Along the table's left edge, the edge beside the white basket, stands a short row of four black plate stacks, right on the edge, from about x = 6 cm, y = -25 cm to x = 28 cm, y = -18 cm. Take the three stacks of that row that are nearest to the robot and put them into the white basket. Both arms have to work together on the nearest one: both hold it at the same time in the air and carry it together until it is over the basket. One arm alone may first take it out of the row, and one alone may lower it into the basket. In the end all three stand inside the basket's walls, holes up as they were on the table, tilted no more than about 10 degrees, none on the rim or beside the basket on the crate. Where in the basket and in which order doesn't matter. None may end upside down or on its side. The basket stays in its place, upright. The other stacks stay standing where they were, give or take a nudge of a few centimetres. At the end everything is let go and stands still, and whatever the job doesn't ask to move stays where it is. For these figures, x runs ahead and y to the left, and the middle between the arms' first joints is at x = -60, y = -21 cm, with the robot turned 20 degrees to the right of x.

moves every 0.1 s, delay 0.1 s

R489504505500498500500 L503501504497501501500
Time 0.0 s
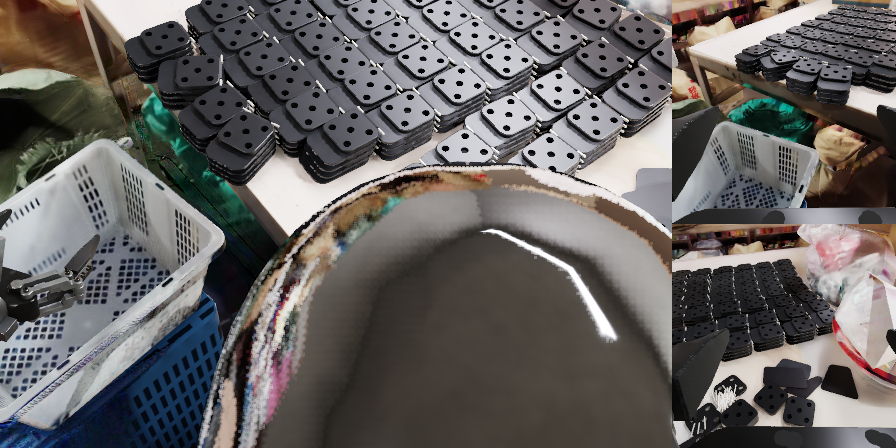C555 R627637361469529590594500533099e633650212 L432675371530525592595503468098e414689219

R477508509501495500500 L507502508495501502500
R459513515502491501500e510482505 L512502514492502503500e460486526
R451517519502489501500e513477510 L516504517489503503500e435460530
R443525521500487501500 L517505521487504505493
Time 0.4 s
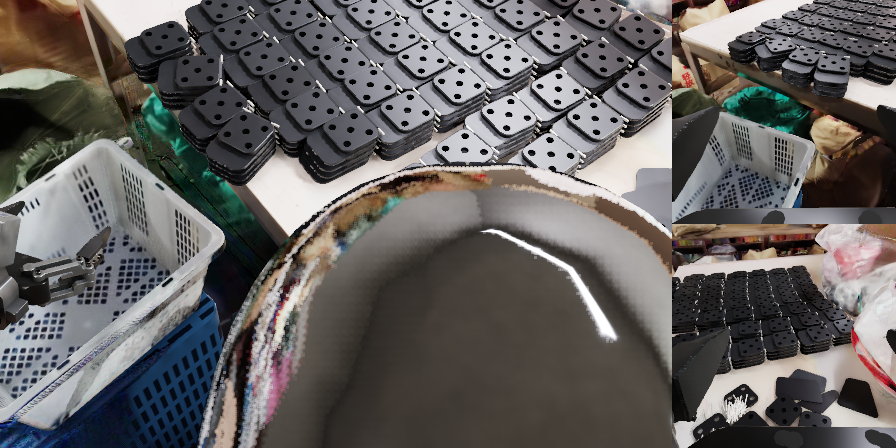C555 R617639366461526589592499540099e635646214 L435676375531534589594501467098e403683227

R441525522500487501500 L517510522485504506493
R439525522501487501495 L517511523484504507492e437414565
R439523522501487501495 L517510524485504508495e454409571
R439524521501487502494 L515508526486504508494
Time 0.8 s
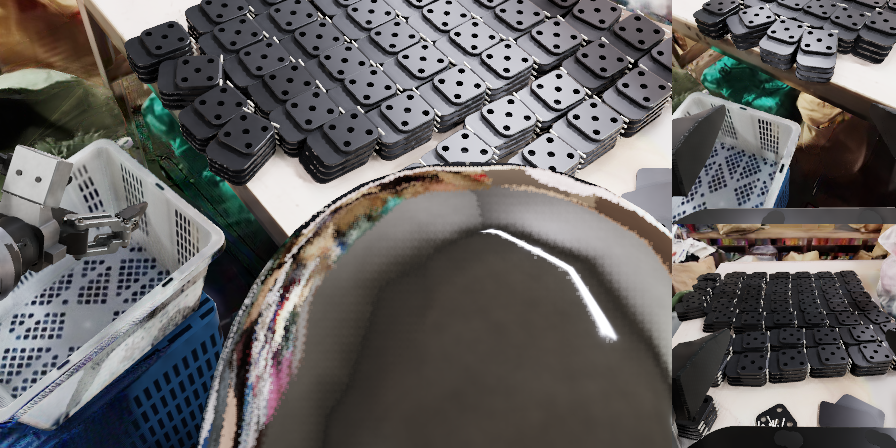C555 R593648375446523581583499556097e643638225 L444679384533555577592500461091e376650250

R441523522501487502500 L513507526485503507495
R443526522500487501500 L510507527485502509494
R444527522500488501500 L510507528486503510500
R445527522500488501500 L514508527486504508494
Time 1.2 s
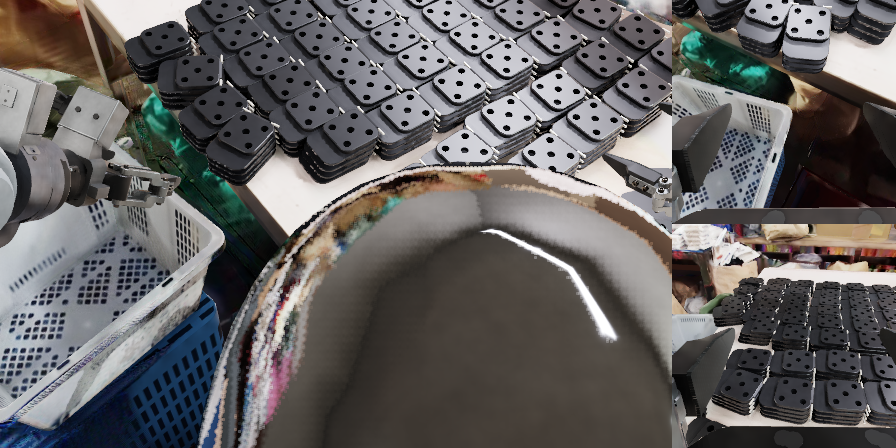C555 R569656385431519570571499570092e649626248 L452682393530573561589500455084e376601280

R444528522500487501500 L514506528486503507500e551444558
R445527524500488501495 L515506528486503508494e558451555
R446527524500488501495 L512505529487503509500
R446526523500488501495 L513505529487503508494
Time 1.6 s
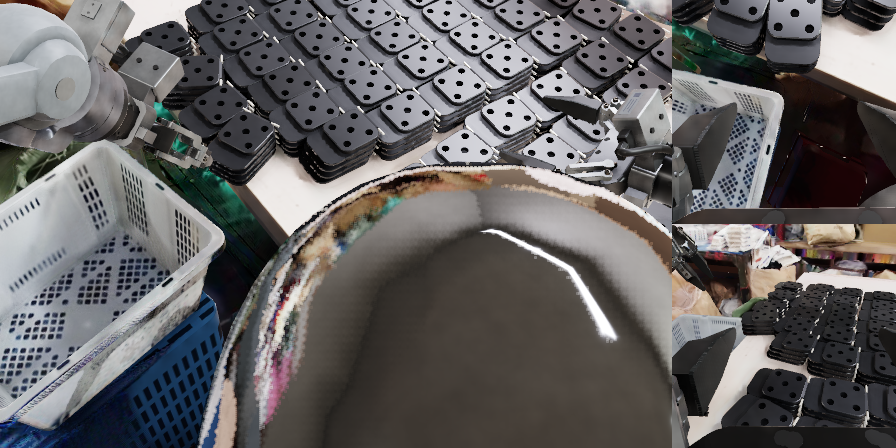C555 R545665394419516557557500582090e646615280 L459685402524587542586500450078e397579304

R446524524501488501500 L515504530487503508500e565482546
R445523525501488502500 L516504530488503508494e587476544
R445523526501488502500 L513504531488502509500
R450522525501489501500 L506513527491501508500
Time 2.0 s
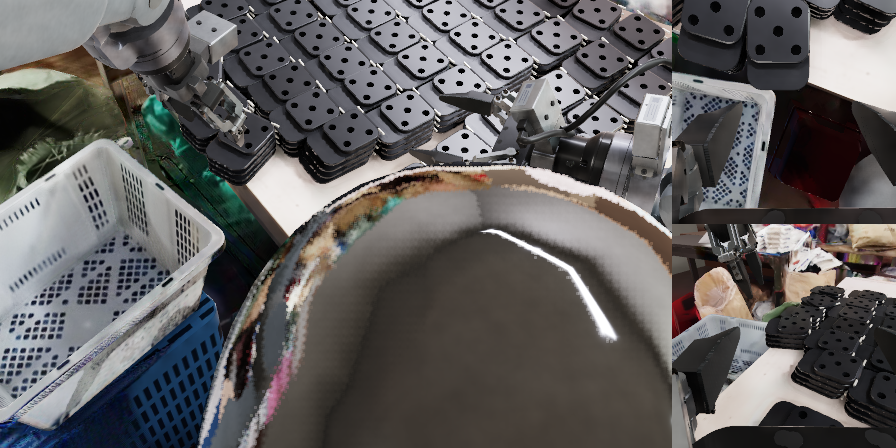C555 R522674403410513541541500591086e633616308 L468688411517596521583498445072e425571322

R454519524501491501500 L504520526495501506500
R466514520501494501500e468524529 L499522514497500503500
R475510515501495501500e475521520 L500518508
R490505510 L499508504
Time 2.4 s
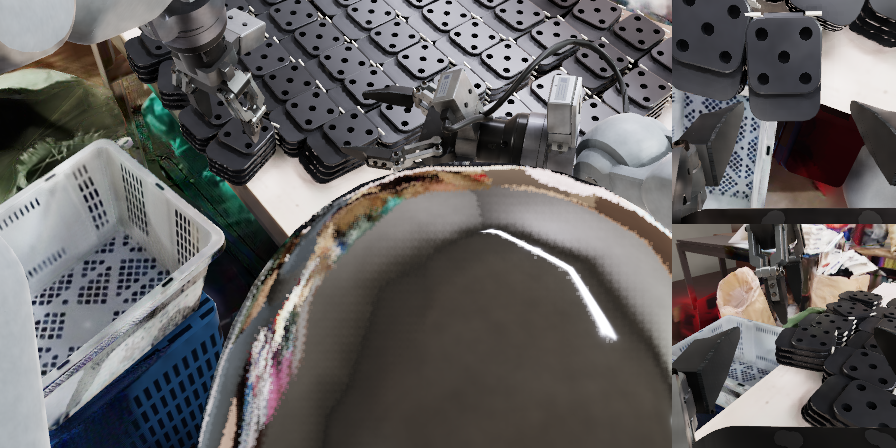C555 R504681410405512529529500596086e619624324 L471695418511598514583499444070e448574332

R497501505 L500504501
R501500502
hold
hold
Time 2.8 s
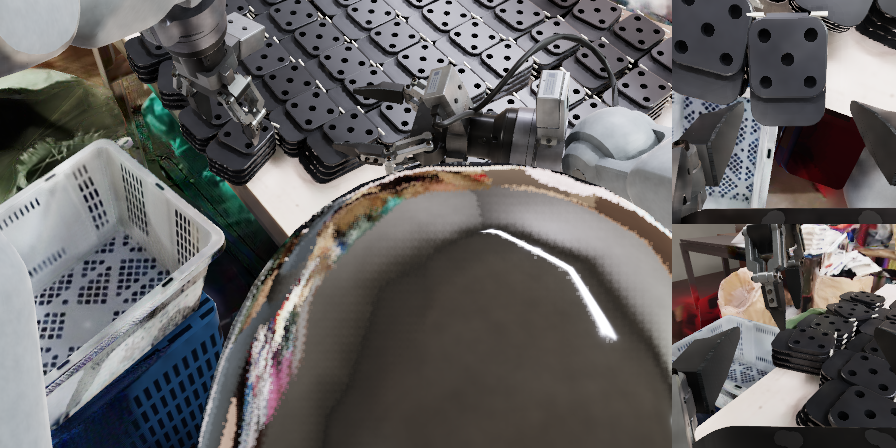C555 R503681412405511528528500596086e616626326 L470697419510598514583499444070e448576333

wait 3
R495500501 L500510502
R491500502 L500518504
R491500502 L501517502
R491500503 L501512502
R491500504 L502511502
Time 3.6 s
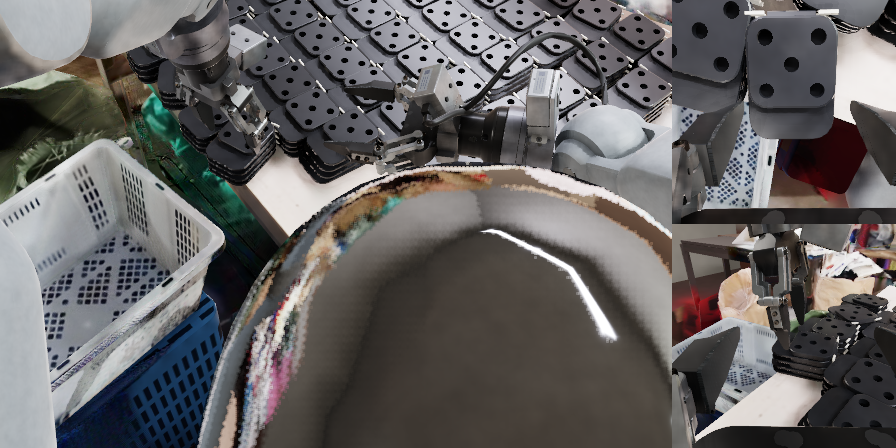C555 R500681412405511528528500596086e614627327 L470702420510598514583499444070e448579336

R490499503 L502512501
R494500502 L502507500
R496500502 L502504501
R497501501 L503505501
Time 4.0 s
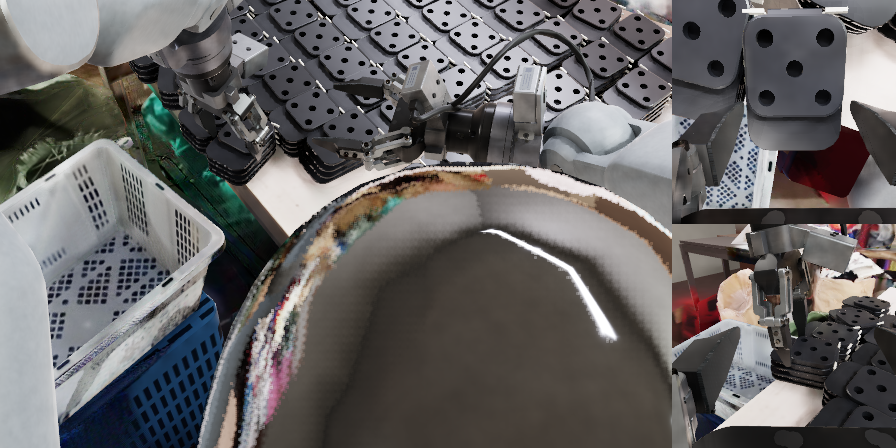C555 R497681413405511528528500596086e612627329 L470706420510598514583500444070e449581337

R496500501 L504507500
R495500501 L504508500
R495500502 L503507501
R497500501 L503504500500500500460
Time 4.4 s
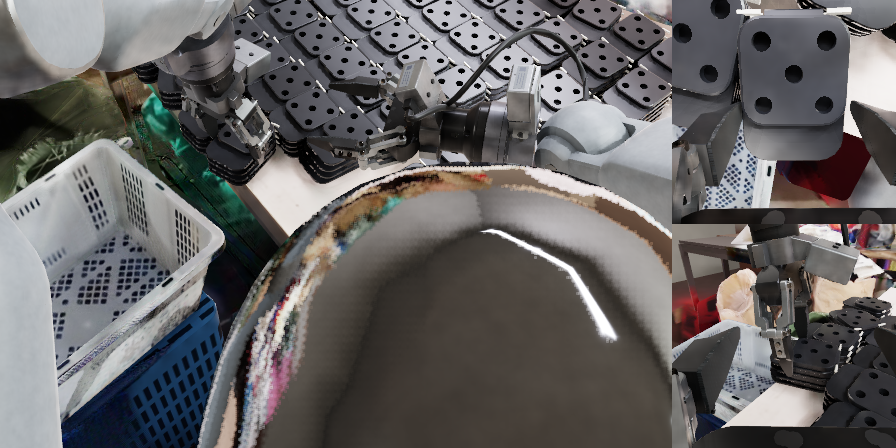C555 R495681414405511528528500596086e612627329 L471709421510598514583500444070e449582338

L503501500500500500460
L503500500500500500460
L502500500500500500460
L502500499500500500460
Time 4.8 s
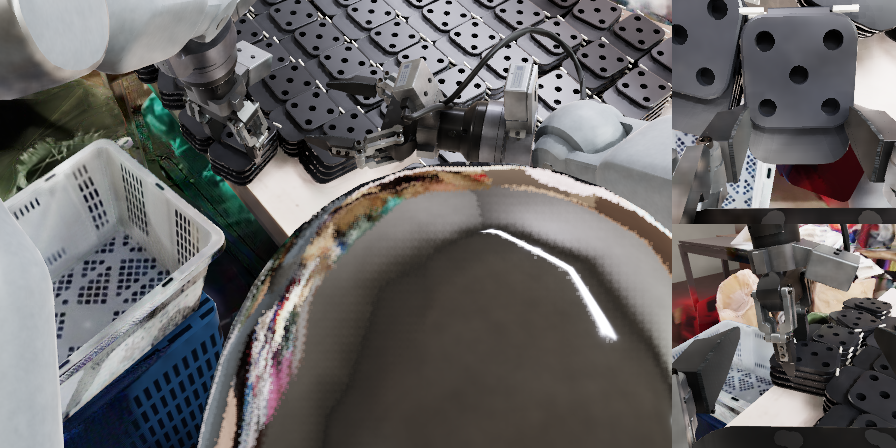C555 R495681414405511528528500596086e611627329 L471709421510598514583500444056e449583338

L502500499500500499460
hold
hold
hold
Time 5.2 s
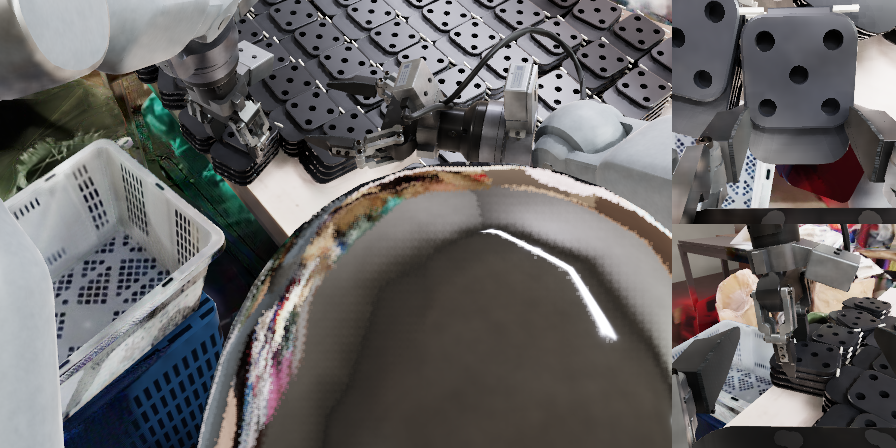C555 R495681414405511528528500596086e611627329 L472709421510598515583500444056e449582338

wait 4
L500486499
L500472497
L499460500501506501490
L500459499500513501490
L500471500500520500490
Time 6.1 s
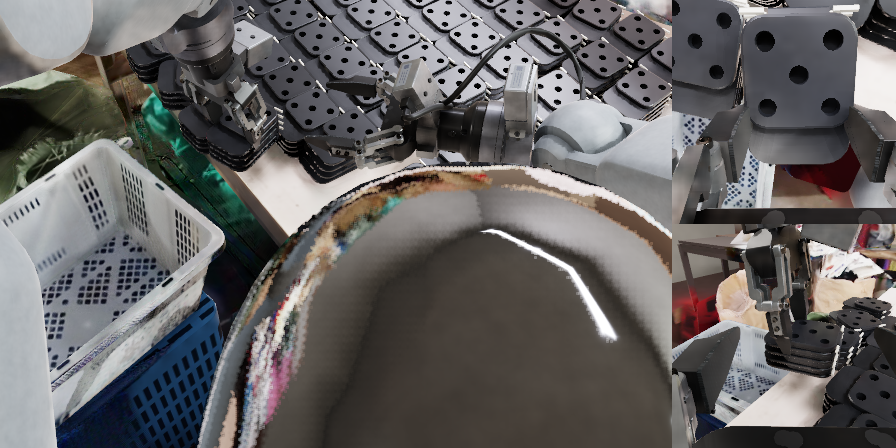C555 R495681414405511528528500596086e611627329 L472699419511599513579499438056e448578335

L499481505501526500490
L498486505501528500490
L498487506501527500490
L498487506501527500490e488509504
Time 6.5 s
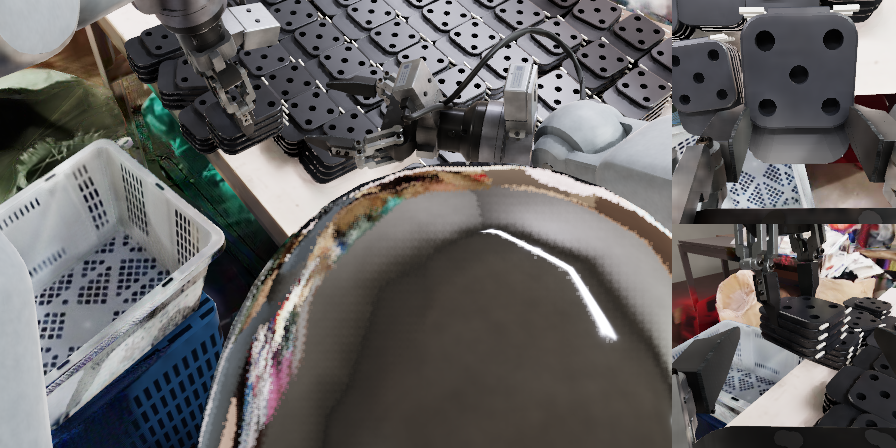C555 R495681414405511528528500596086e611627329 L473691419515599508550499413056e447576334

L498487506501528500490e485511505
L501486506501528498490
L501486506501528499490
L499487506501527500490
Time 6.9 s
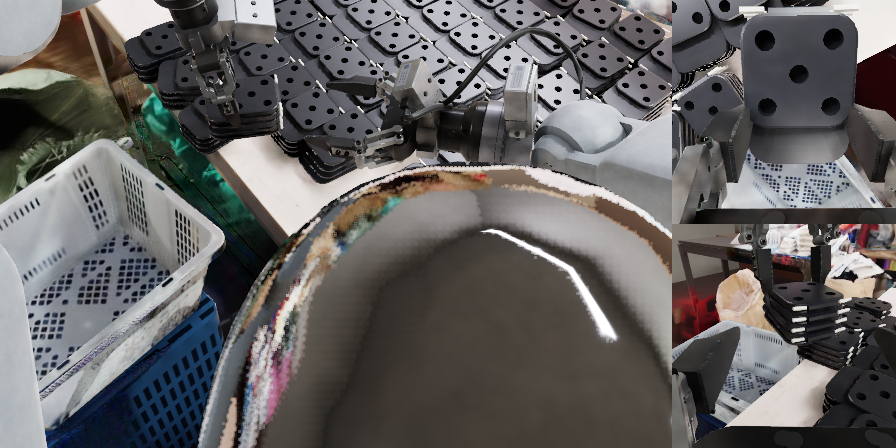C555 R495681414405511528528500596086e611627329 L472687419518598500509499400056e444580335

L500488507501526500490e493514507
L501490507501521500490e492513506
L502491506502514499490
L500495505502507500490
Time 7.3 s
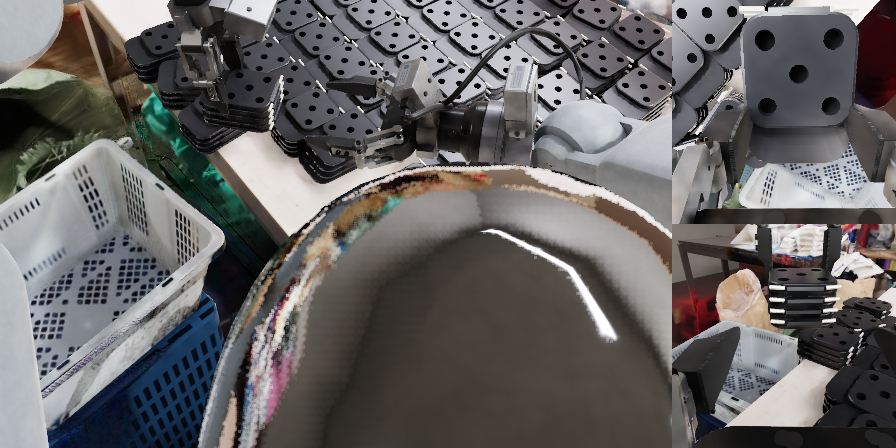C555 R495681414405511528528500596086e611627329 L472683420517598494475499403056e443584338

L500497503
L500498503
hold
hold
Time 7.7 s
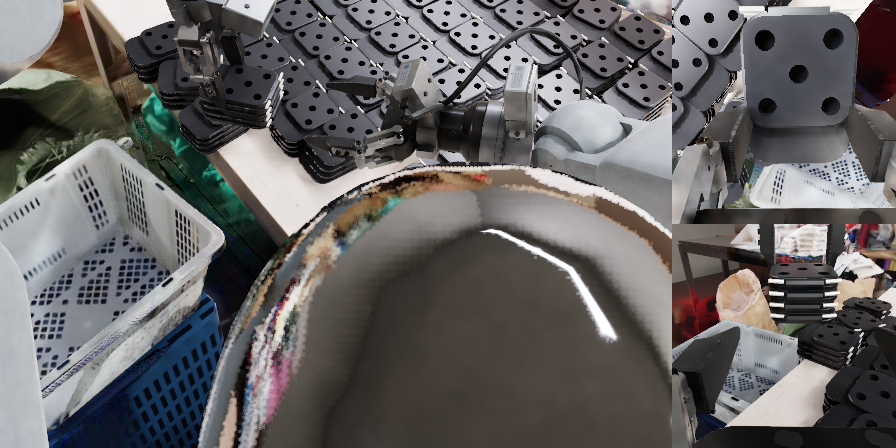C555 R495681414405511528528500596086e611627330 L472682420516598495472500404056e443584338

hold
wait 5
R487503505500500500492
R474506509500500500492
R468506509500499501492
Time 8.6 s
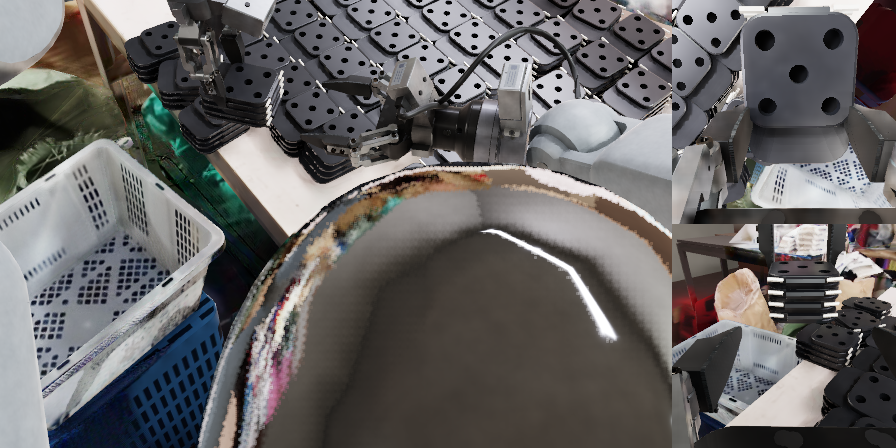C555 R492682415405511528528499596082e609628331 L472682421516599495472500404056e443584338

R472505510
R478503510
R480502509
R487501506
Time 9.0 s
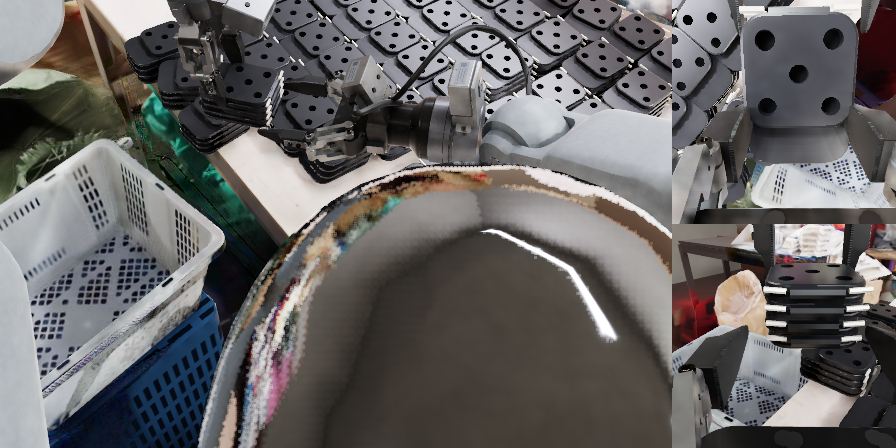C555 R480684418404511527527500596077e600631335 L472682421516599495472500404056e443584338

R493501504
R499500503500501500460e496495502
R500500502500501500460e497495502
R500500500500500499460
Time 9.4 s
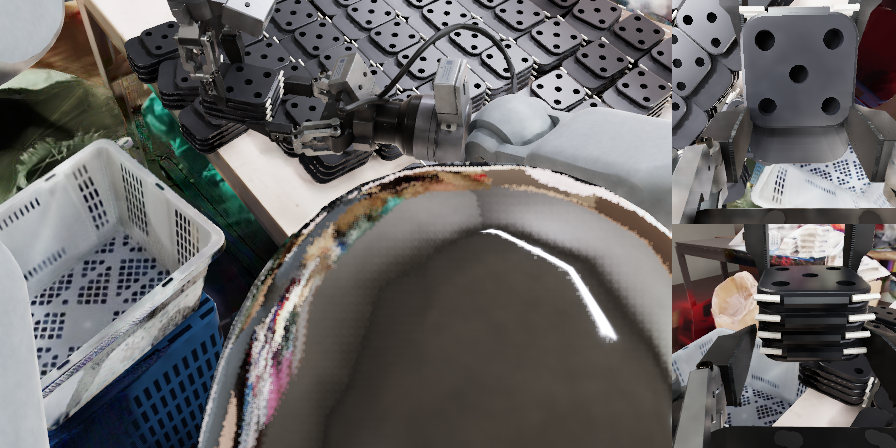C555 R478684420405510528528500596061e597631337 L472682421516599495472500404056e443584338

R499500499500499500460
R499500499500499500460
R499500499500500500460
hold
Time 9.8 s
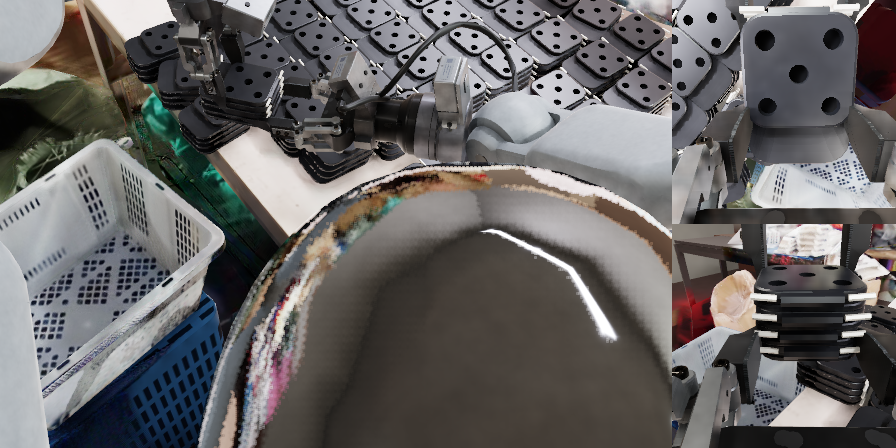C555 R478684420405511528528500596056e597630337 L472682421516599495472500404056e443584338

hold
hold
hold
R489499498 L489500498
R478499496 L478500497
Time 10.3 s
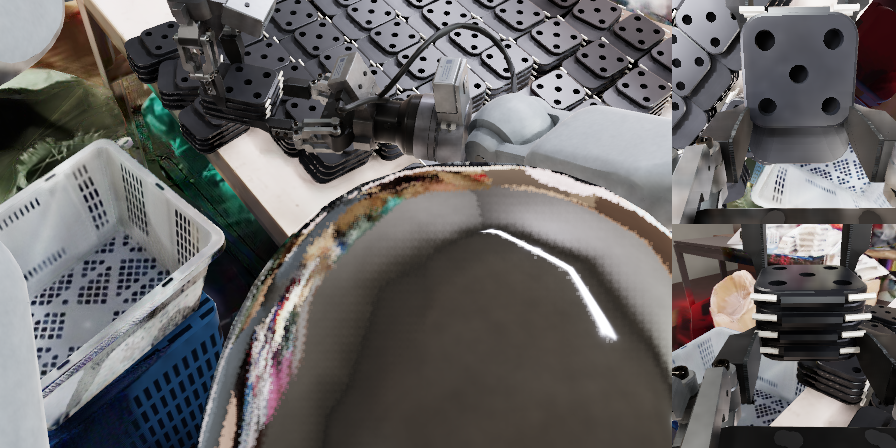C555 R477684420405511528528500596056e596630337 L471682421516599495471500404056e442584338

R462499494 L463500494
R455499493 L456500493
R450499492 L451500493e469501491
R450499492 L450500493e469503491
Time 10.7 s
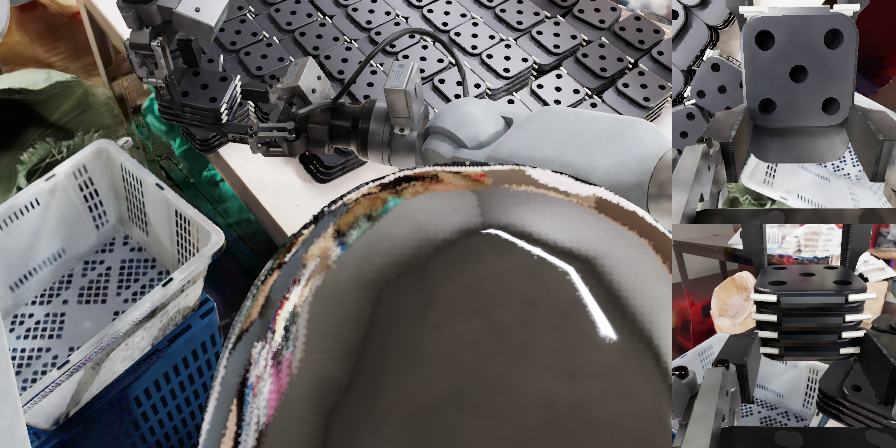C555 R463684418405511528529500596056e588631340 L457682419516599495471500404056e434583335

R449499492 L450499492
R449499492 L450499492
R451499493 L452499493
R454499494 L455500494
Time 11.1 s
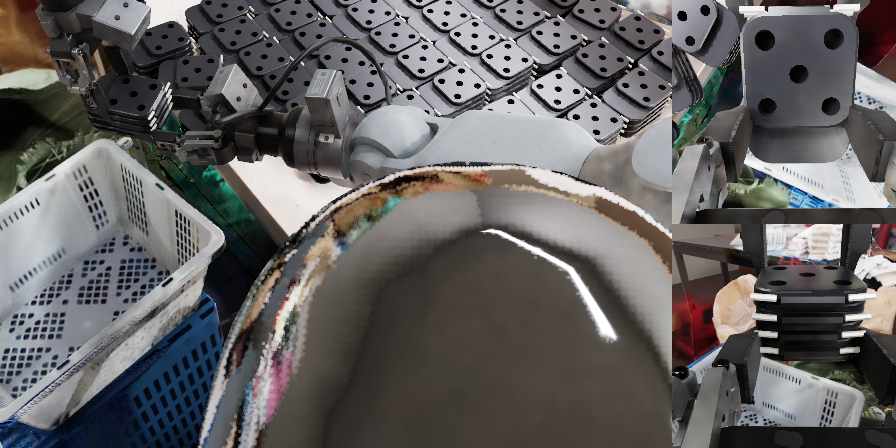C555 R443684415405511528528500596056e576632343 L437682416516599495471500404056e423584332

R465498496 L465499496
R473499496 L474499497
R486499498e491508499 L487500499
R494500499e497507499 L494500499
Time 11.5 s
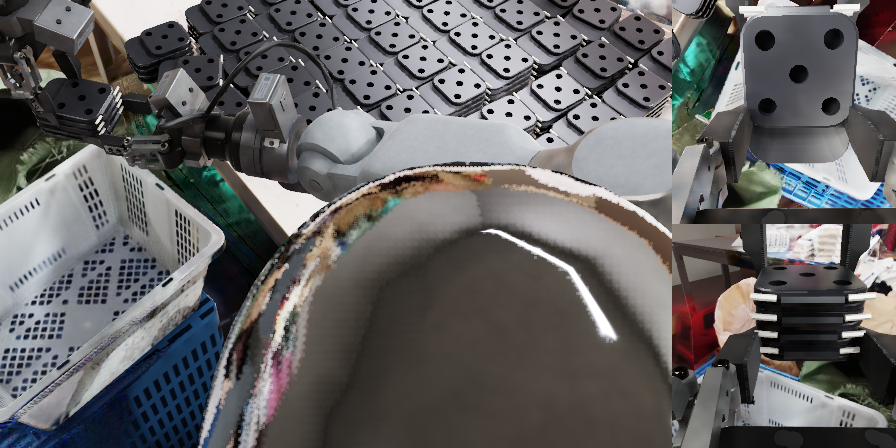C555 R430684413405511528528500596056e566634343 L424682415516599495471500404056e418586330

hold
hold
hold
R499499500500500500523
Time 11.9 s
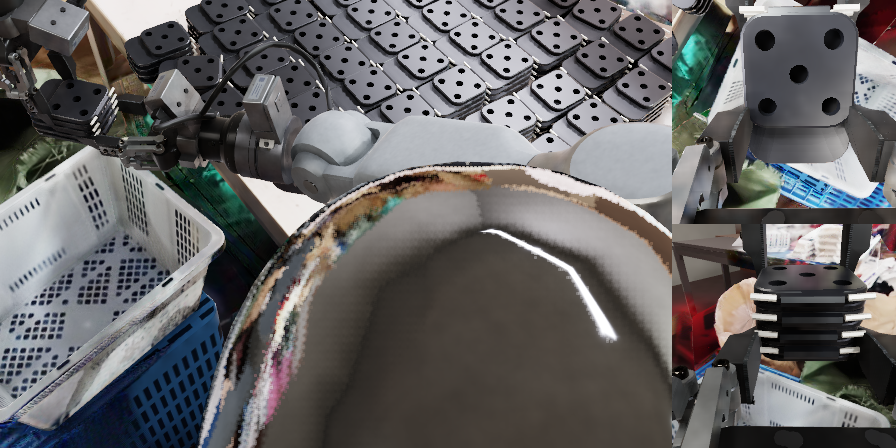C555 R430684413405511528528500596056e566635343 L424682414516599495472500404056e418586330

R499499499500500500523
R499499500500500500520
R501500502500500500507
R501500502
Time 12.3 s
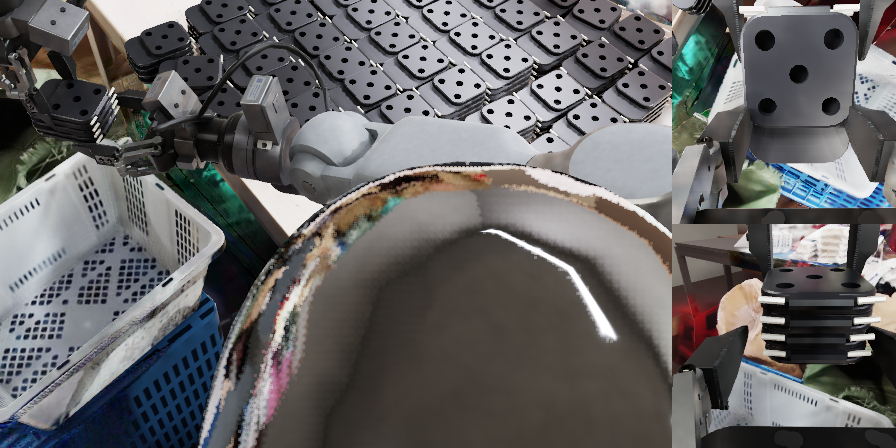C555 R429684413404511527527500596077e566635343 L424682414516599495471500404056e418586330

R501501502
hold
hold
R518498496
R536496491
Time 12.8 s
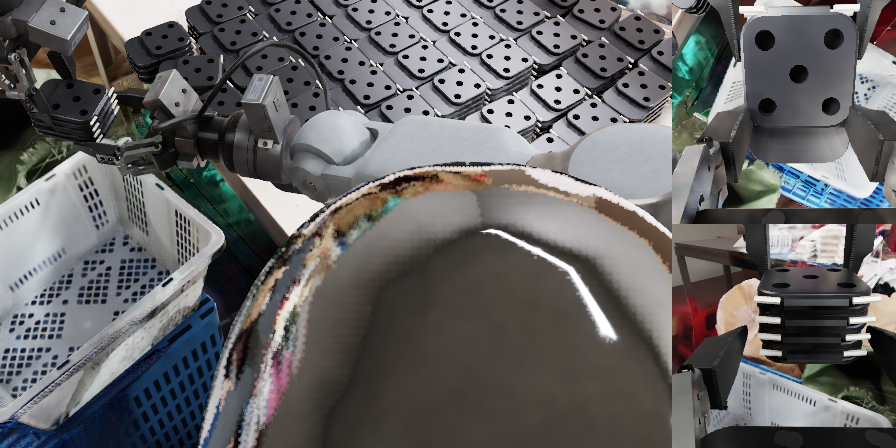C555 R430684412404511527528500596078e568635343 L424682414516599495471500404056e417586330

R556494488 L494511494500493500490
R563492483 L487522488500487500490
R567491485 L478537476498480500490
R567489489 L476545472498476500490
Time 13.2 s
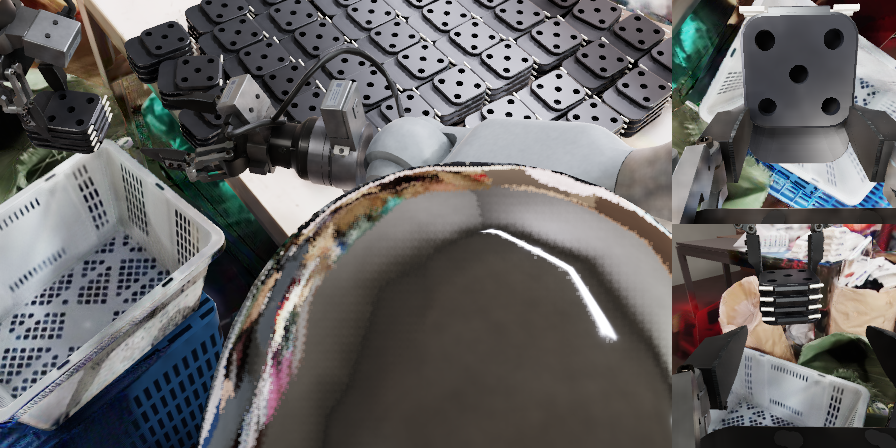C555 R453681409405511528528500596078e587629340 L420687413517599499485501401056e414586327

R567488492 L474551468498474500490
R568488493 L474552467498473500490
R568488494 L473552466498472499490
R568489494e547495468 L473552466499472499490
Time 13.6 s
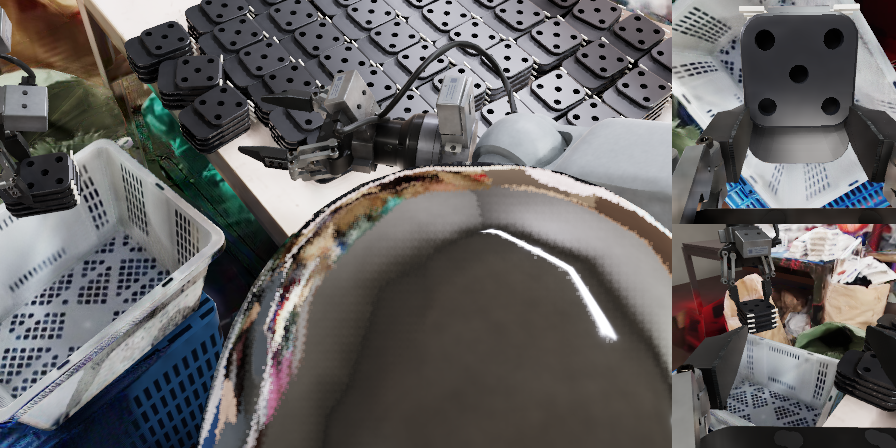C555 R481677406405511528528500596078e608623331 L408707402517598505524501403056e404587320

R565489495e542498468 L473552466499472500490
R562489497 L475553466498472500490
R546491497 L478556470498475500490
R534493499 L480559473498478500490
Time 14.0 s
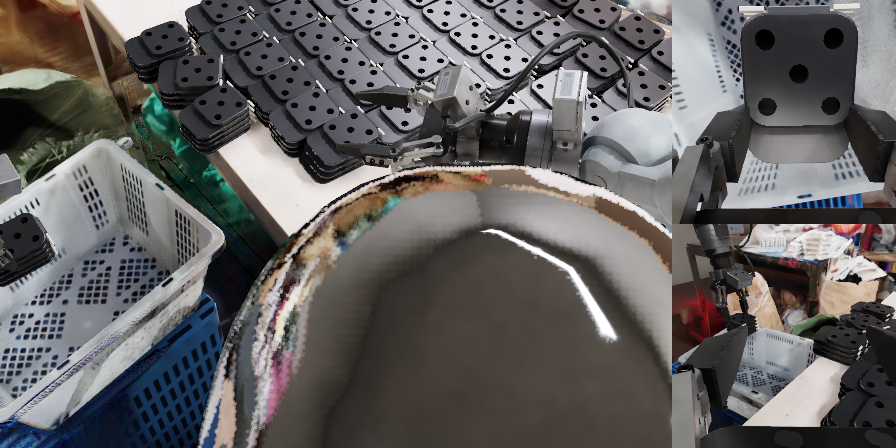C555 R506673404404511528528500596078e624622320 L396728391514598512561501421056e394595315

R515497498 L488562480498484500490e486540501
R506499500 L493564488499488500490e492544508
L497565495500491499490
L498565498500494500490
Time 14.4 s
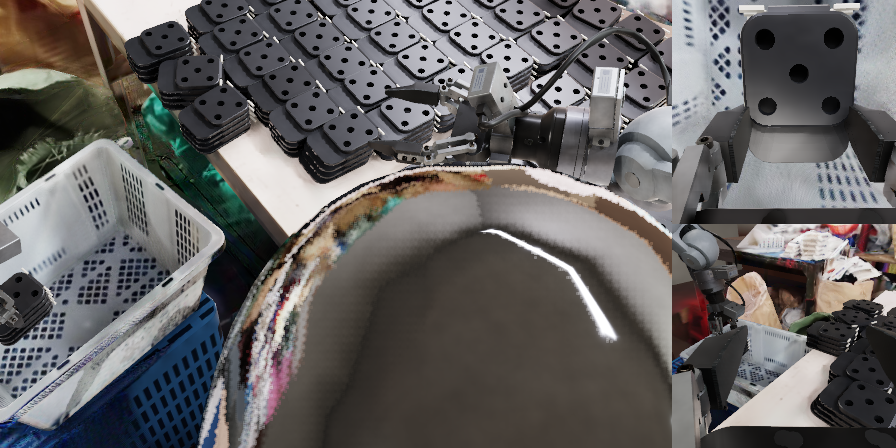C555 R512672403405511528528500596078e627621316 L392753385512598513578500437056e390610316

L498560500499496501490
L499555501500496501490
L497543502500497501490
L498534500
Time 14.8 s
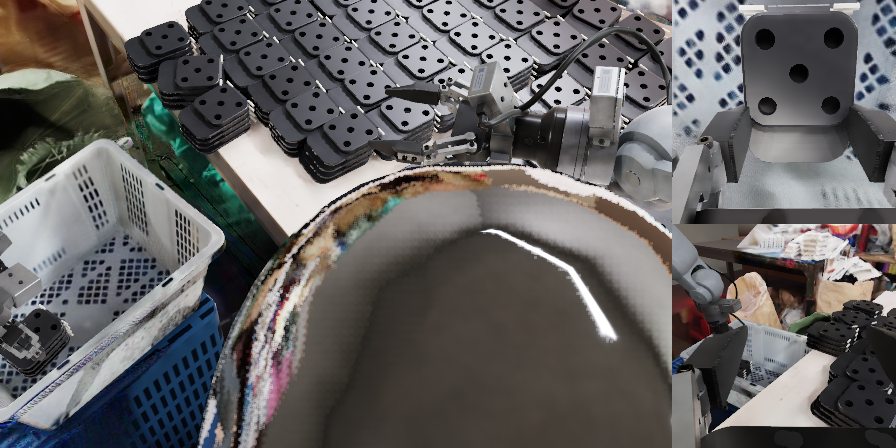C555 R512672403405511528528500596078e627621316 L391777384511598514582499442056e394627324

L499523503
L500518502
L500512501
L501507500
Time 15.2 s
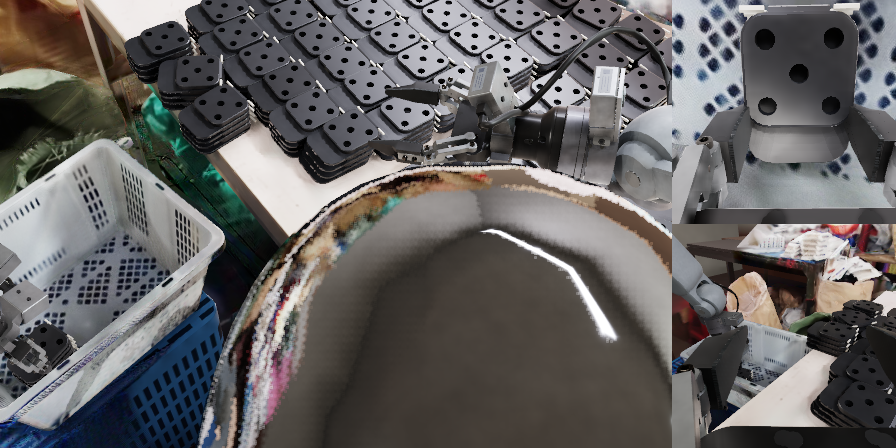C555 R512672403405511528528500596078e627621316 L390786384510599514582500443056e397636326

L502503501500500500517
L503501501500500500517
L503501501500500500515
L503501500500500500505
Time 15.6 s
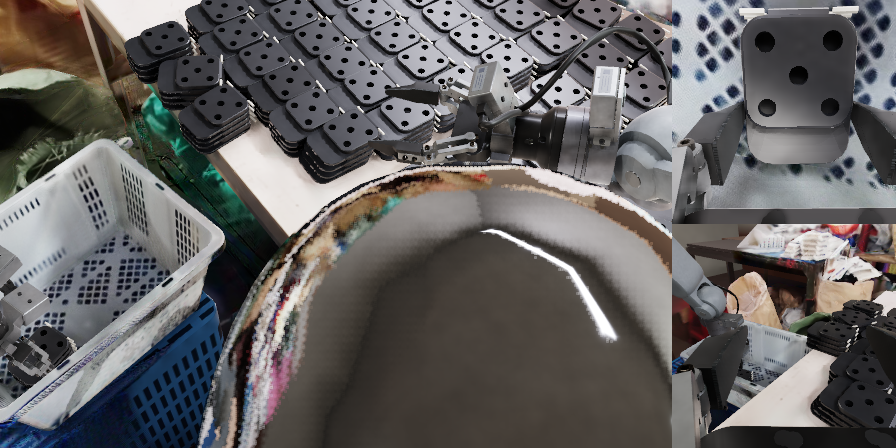C555 R512672403405511528528500596078e627621316 L390787384510599514582500443069e398637326

L503501499
L502501499
hold
hold
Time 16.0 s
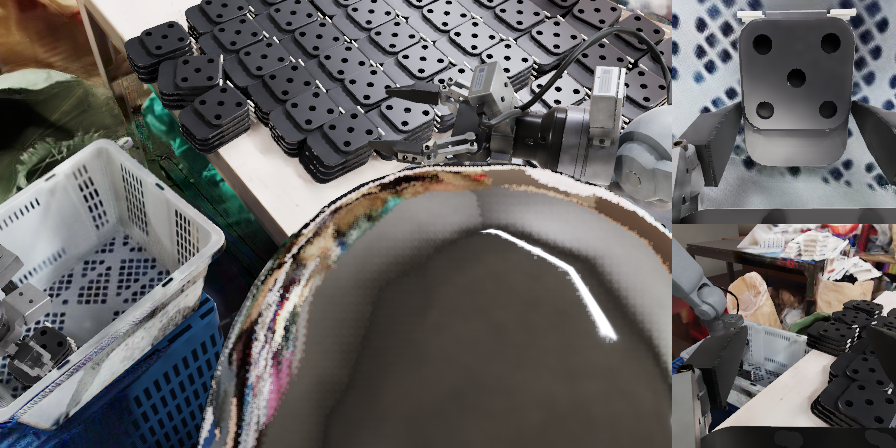C555 R512672403405511528528500596078e627621316 L391787385510599514582500443071e398637326

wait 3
L500488499
L500475499
L498456501
L499446499
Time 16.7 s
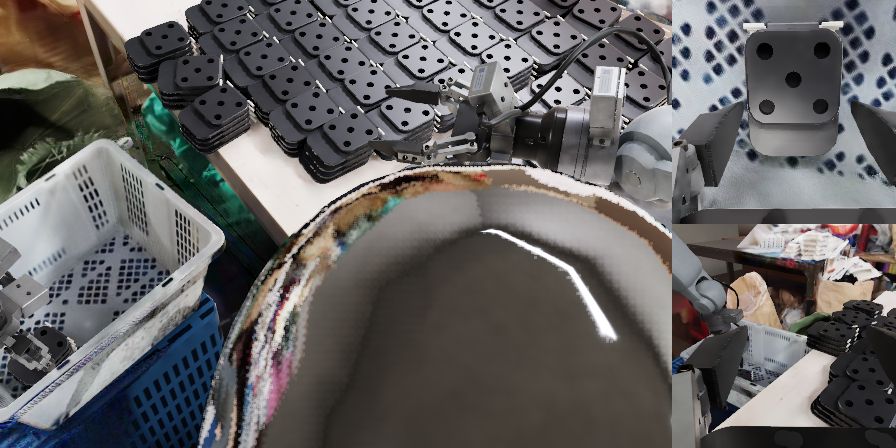C555 R512672403405511528528500596078e627621316 L391780385510599514582500443071e396631325

L502438500
L504436498
L512436503501501498500
L519438508
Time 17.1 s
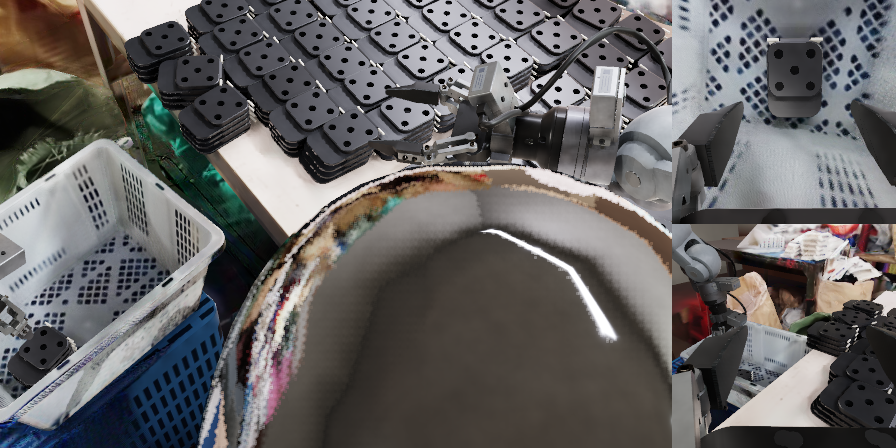C555 R512672403405511528528500596078e627621316 L391755386509599514582501443071e390613317

L530445517501503498500
L537451523502505498500
L542456527503505498500
L544457530503505498500
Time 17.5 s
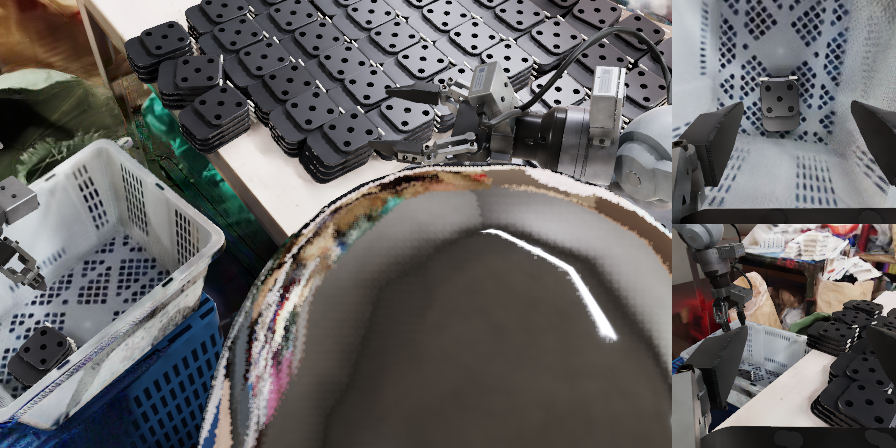C555 R512672403405511528528500596078e627621316 L403733393512598516580500440071e391600314

L544459530502505498500
L544458531503505498500e526476515
L542457532503505498500e529474515
L540457531503505498500
